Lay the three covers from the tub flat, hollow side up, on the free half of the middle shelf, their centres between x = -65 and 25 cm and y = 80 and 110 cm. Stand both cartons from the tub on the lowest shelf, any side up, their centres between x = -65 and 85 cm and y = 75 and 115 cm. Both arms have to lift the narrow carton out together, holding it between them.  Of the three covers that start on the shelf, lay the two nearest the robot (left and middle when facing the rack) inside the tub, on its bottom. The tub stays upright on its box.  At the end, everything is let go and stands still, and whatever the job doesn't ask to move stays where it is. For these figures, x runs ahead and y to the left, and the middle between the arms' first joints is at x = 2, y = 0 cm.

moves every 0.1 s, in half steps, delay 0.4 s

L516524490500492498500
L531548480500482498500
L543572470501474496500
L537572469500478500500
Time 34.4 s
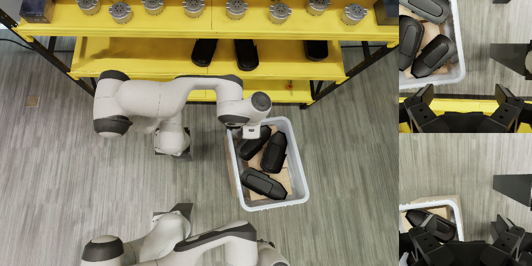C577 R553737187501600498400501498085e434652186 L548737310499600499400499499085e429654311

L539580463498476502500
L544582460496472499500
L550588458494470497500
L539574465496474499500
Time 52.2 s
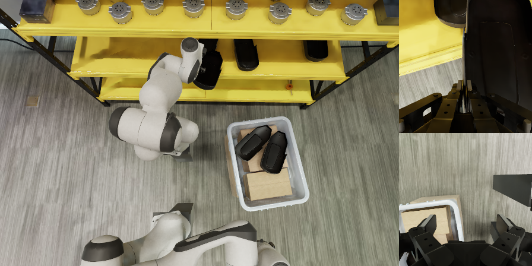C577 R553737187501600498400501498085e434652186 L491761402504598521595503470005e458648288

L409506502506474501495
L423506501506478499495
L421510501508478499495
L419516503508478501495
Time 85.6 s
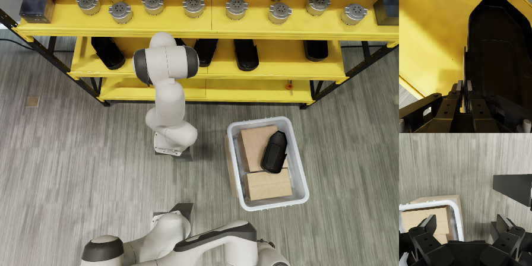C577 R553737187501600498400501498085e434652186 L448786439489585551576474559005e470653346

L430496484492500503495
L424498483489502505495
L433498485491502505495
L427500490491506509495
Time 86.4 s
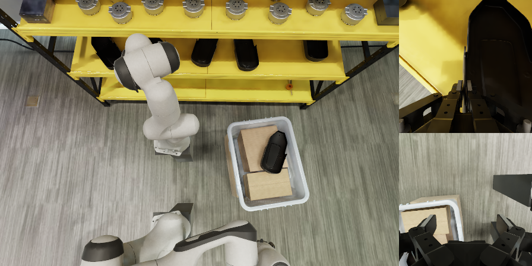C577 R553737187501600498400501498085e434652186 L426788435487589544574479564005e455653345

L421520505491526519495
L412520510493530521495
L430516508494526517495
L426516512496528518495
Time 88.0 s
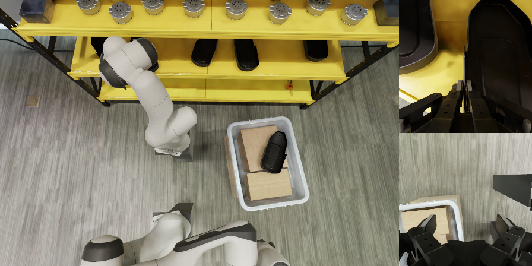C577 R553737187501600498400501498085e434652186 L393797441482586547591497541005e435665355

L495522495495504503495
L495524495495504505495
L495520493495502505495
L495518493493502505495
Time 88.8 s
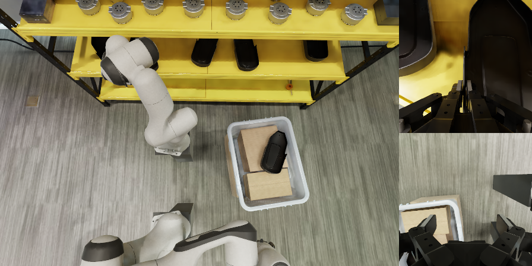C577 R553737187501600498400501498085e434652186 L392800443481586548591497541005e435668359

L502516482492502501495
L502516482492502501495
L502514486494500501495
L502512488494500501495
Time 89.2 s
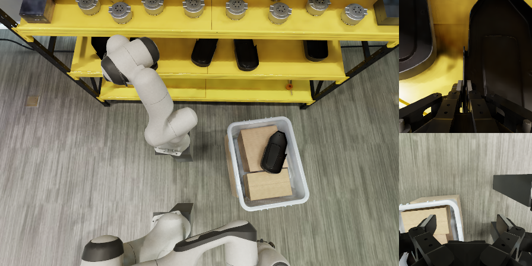C577 R553737187501600498400501498085e434652186 L392800444481585549592498540005e436668359

L504512488494500501495
L502512488
L502512488
L502512488
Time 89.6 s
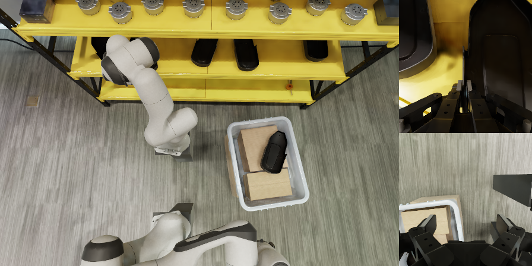C577 R553737187501600498400501498085e434652186 L392800443481586548592499539005e436668359

L503508496494500499523
L504504503494500499523
L504502503494500499522
L502486514502500498510
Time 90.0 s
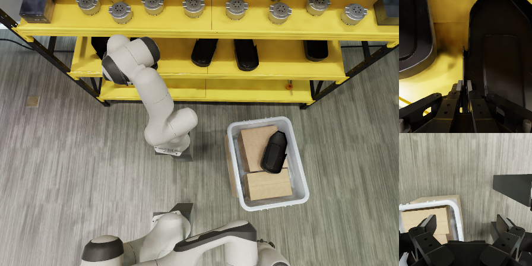C577 R553737187501600498400501498085e434652186 L392800443480586548592499539005e436668359

L500458516506498499500
L496436512508498499500
L498394500508498499500
L501362490508498501500
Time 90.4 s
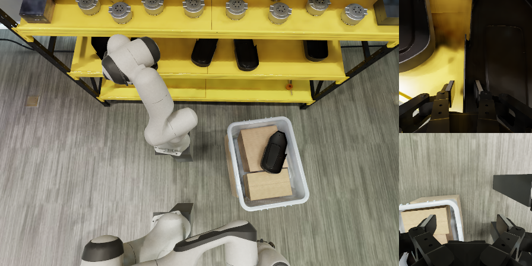C577 R553737187501600498400501498085e434652186 L393803441480588543592501539028e436668359

L498368488508498501500
L521394467503496505500
L549430450497498504500
L583460443494498503500
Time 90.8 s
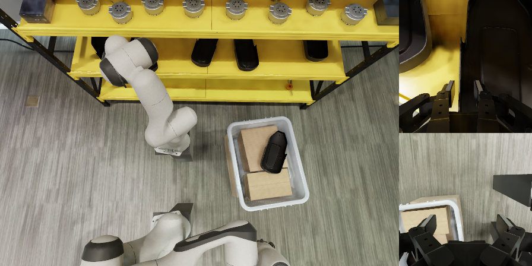C577 R553737187501600498400501498085e434652186 L394800442482588544592500538028e435666356

L579468454e575458468
L579466456495496503500
L575460456495496503500
L577456452495494503500
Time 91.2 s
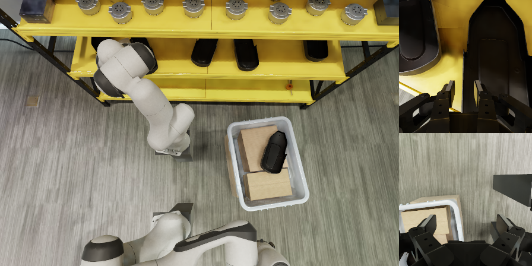C577 R553737187501600498400501498085e434652186 L396788439481588543592500539028e436658344

L562456460499494504500
L563456456499494504500
L565458454499494504500
L576460450497496504500
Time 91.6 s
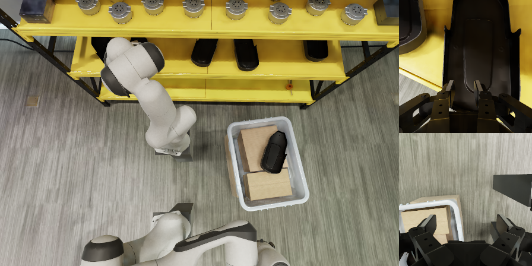C577 R553737187501600498400501498085e434652186 L408789432481591538592502539028e444654342

L564462458
L569460457500496502500
L575460456498496502500
L583462453496494501500
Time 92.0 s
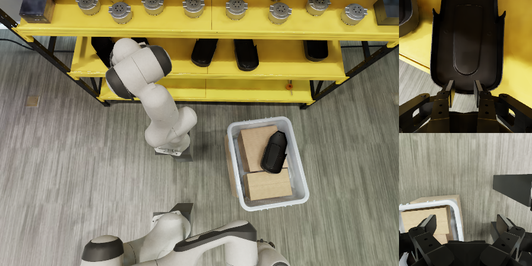C577 R553737187501600498400501498085e434652186 L418787427480592534591505540028e450651337

L572464462
L574462460500498502500
L574464458500498502500
L581466455498496502500
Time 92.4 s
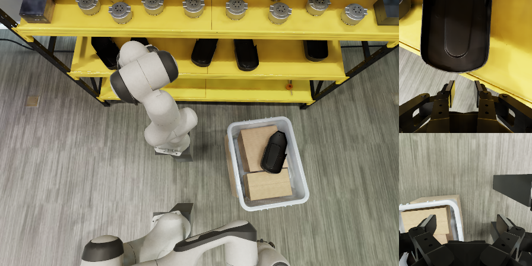C577 R553737187501600498400501498085e434652186 L428786420480593530591507540028e456648331

L568466463
L570466461498498502500e528492415
L572466460498498500500e522494412
L583468457498498500500
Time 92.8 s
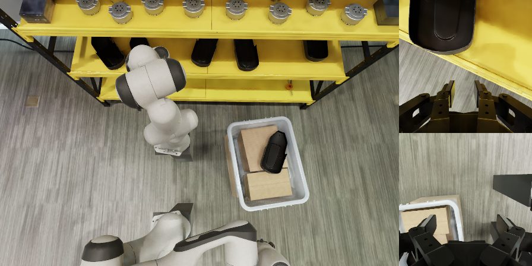C577 R553737187501600498400501498085e434652186 L439785414479594526591509541028e462646324

L569468465
L570470463500496498500
L572472462501494496500
L583472457499496496500
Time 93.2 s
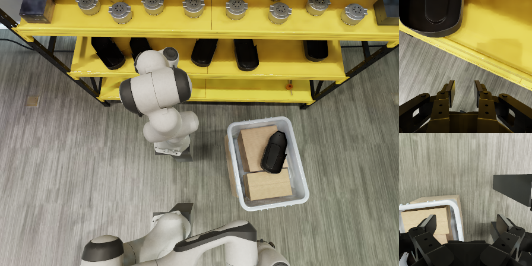C577 R553737187501600498400501498085e434652186 L449785408478595520591512540028e466645317

L571474467
L575474466500498498500
L578474464499496496500
L588476460497496495500
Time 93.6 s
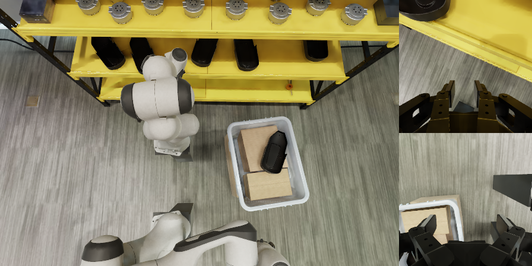C577 R553737187501600498400501498085e434652186 L459784402478596516591514539028e467645310

L573476470
L577478468501496496500
L579480467499496494500
L588482462497496494500
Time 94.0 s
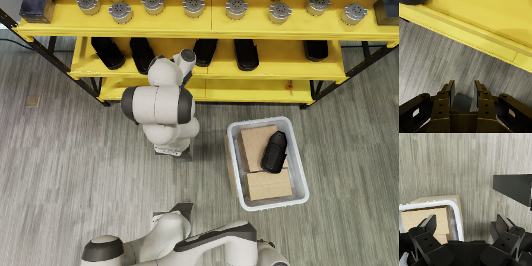C577 R553737187501600498400501498085e434652186 L470783397479597511591516537028e468645305

L575480472499498494500
L578482474499498494500
L582482477497498492500
L592484474495498491500
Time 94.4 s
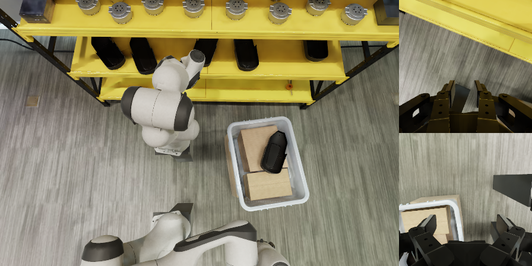C577 R553737187501600498400501498085e434652186 L481783391480598506592517536028e467645303

L579484483497498492500
L585492484495500491500
L591498482491502489500
L602506480488504486500
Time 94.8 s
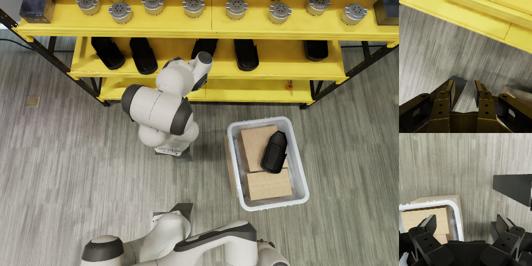C577 R553737187501600498400501498085e434652186 L491783385482598502593517534028e467645302

L587506486489504488500
L589510484489506488500
L591514482490506486500
L600516476488508484500
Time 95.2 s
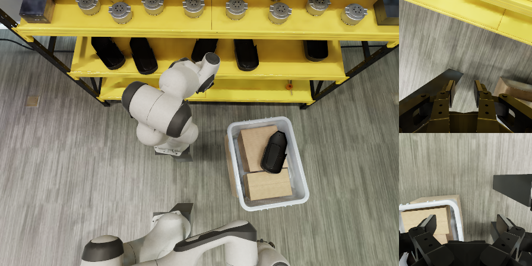C577 R553737187501600498400501498085e434652186 L502783381485599498594515531028e467645303

L585512484492508487500
L587514482494508487505
L590516478494510485505
L599518473494510483505
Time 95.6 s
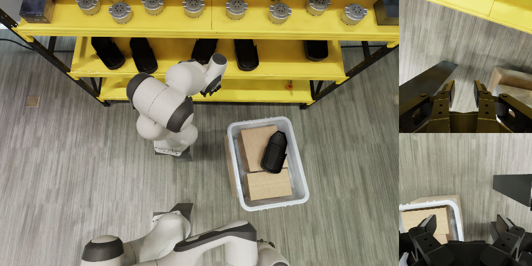C577 R553737187501600498400501498085e434652186 L512785376488599492595513527028e469645308

L583516481496508485500
L584518477498510486500
L588522474500510484500
L595524467500512484500
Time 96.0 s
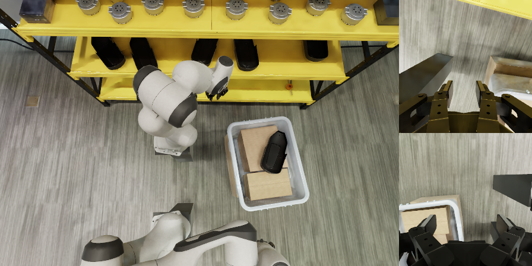C577 R553737187501600498400501498085e434652186 L523788371491599487597511521033e473645313

L580520475500510486500
L581522471500510486500
L581524469502510484500
L588528462502512482500
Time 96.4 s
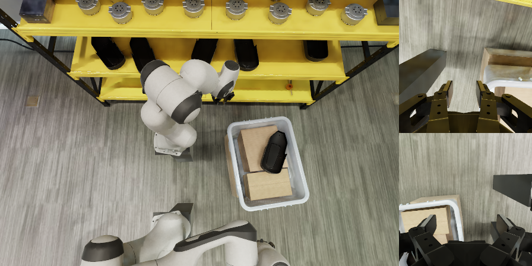C577 R553737187501600498400501498085e434652186 L532792365495599485599508515034e477646317

L575522468504510486500
L578522464504510486500
L580524463504508486500
L589526458504508484500
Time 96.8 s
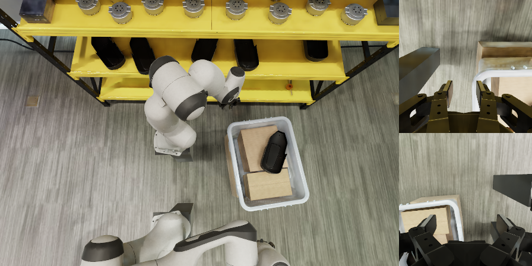C577 R553737187501600498400501498085e434652186 L541796358497599484600504508034e482647321

L575520466504504486500
L578522462504504488500
L582524459506504489500
L589526454508504489500
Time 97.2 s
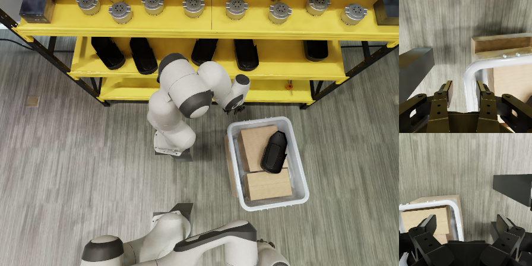C577 R553737187501600498400501498085e434652186 L550800351499599485600501500034e487649324

L578520464508504489500e550522507
L578522462507504491506e554524503
L580524465507506491506
L586526459510506489505
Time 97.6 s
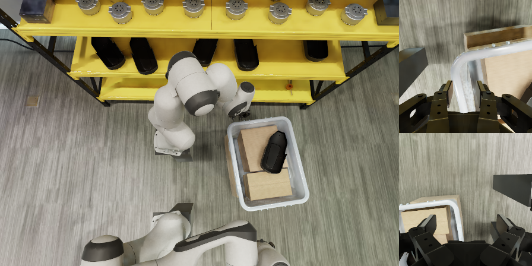C577 R553737187501600498400501498085e434652186 L558804344502599485600498495034e493651327

L575520472509504491500
L577522470509504491500
L579522469509504491500
L588524462510504489500
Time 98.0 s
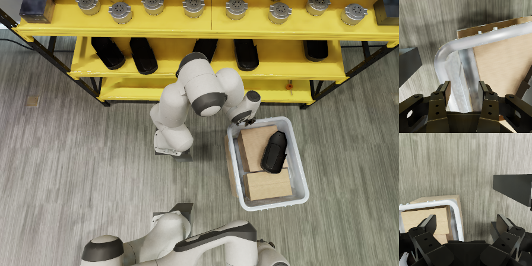C577 R552737187501600498400501498085e434652186 L566808335503599486599496489039e501654327

L577518468510502489500
L580520465509504491500
L584520463509504491500
L591522456512504489500
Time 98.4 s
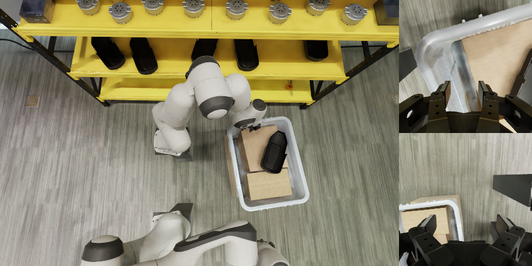C577 R552737187501600498400501498085e434652186 L574813327503599489599495485039e508658326

L581516467510504489500
L582516461512504489500
L584516459514504490500
L591518454516504488500
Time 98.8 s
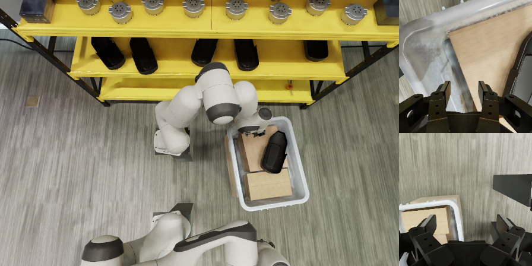C577 R552737187501600498400501498085e434652186 L582817320503600492598495481039e515662322

L582512461514502490500
L583512455514502490500
L585512453516504490500
L590514450517504490500e530544415
